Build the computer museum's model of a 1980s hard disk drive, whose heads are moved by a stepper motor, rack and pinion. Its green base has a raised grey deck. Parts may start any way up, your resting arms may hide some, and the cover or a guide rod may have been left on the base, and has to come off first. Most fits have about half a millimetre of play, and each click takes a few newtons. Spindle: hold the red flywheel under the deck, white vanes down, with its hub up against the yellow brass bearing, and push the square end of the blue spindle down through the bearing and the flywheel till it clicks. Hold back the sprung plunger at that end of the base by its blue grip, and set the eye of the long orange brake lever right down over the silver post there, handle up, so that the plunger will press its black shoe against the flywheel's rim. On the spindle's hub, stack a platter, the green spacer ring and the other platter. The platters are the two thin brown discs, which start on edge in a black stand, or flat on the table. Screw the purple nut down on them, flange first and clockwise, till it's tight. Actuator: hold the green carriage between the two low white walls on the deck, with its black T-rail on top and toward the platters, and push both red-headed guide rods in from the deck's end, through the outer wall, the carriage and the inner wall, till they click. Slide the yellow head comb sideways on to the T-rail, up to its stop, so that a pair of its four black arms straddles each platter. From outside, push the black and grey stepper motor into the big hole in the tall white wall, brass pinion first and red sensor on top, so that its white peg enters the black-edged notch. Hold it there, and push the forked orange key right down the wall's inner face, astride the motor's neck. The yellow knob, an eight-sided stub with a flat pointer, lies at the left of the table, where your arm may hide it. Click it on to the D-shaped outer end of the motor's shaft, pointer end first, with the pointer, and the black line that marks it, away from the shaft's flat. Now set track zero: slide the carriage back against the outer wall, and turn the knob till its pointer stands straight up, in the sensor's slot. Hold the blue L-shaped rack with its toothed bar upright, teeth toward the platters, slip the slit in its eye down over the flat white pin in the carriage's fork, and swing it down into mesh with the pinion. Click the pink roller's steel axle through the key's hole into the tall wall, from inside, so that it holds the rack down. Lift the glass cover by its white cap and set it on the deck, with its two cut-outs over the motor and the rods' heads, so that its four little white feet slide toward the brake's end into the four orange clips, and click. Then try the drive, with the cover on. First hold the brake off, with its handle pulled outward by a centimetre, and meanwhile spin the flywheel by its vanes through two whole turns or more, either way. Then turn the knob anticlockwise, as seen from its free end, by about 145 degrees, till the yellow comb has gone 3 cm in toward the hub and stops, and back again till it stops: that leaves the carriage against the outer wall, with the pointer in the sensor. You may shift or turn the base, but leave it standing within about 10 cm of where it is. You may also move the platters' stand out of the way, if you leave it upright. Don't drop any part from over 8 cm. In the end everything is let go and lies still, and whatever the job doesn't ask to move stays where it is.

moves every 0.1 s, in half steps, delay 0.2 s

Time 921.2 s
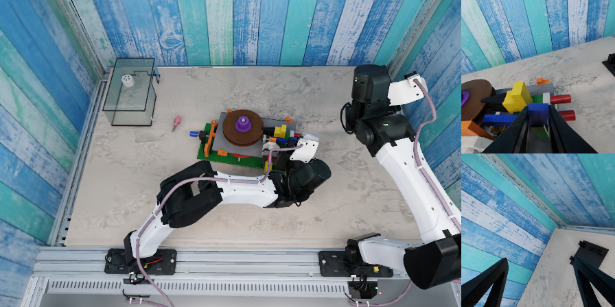C560 R593649386558526577546568443068 L541700375507521598597521488019

L500502498492510496490
L502502498494508498490
L502502498496504502490
hold
L502502496
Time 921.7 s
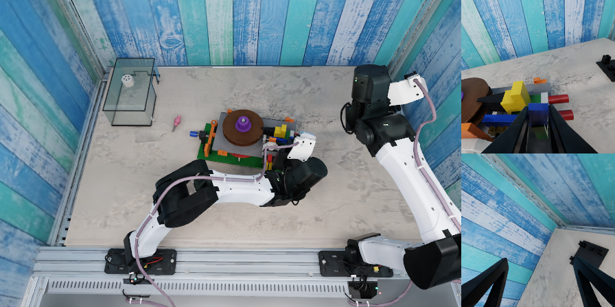C560 R593649386558526577546568443068 L541700375512524597597516484019

hold
L502500500497502490490
L504500502495502476490
L502500502494504470490
L500500502494504466490
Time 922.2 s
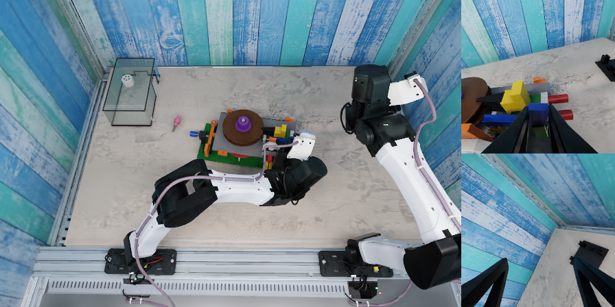C560 R593649386558526577546568443068 L541700376512524596598514484019

L498502502496504470490
L494502504497502476490
L496502504499500484490
L496502504501498488490
L498502504502498492490
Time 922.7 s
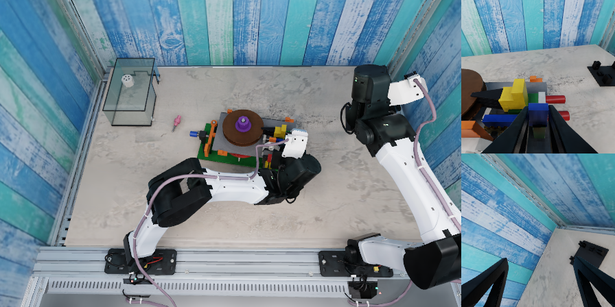C560 R593649386558526577546568443068 L540700376518527595598500482019

L498502504502498492490
L498502502502498492490
L498502502502498494490
L498502504
L498502502
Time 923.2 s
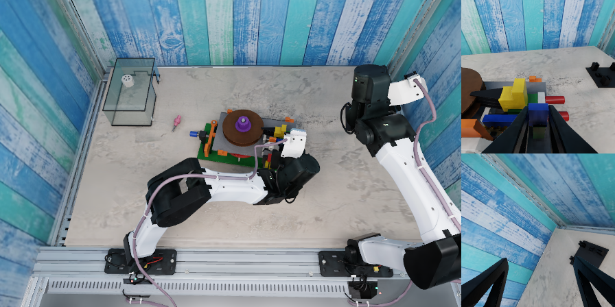C560 R593649386558526577546568443068 L540700376518526595598498482019

L498504502
L498504502
L498504502
L498502502
L500502502500498504490
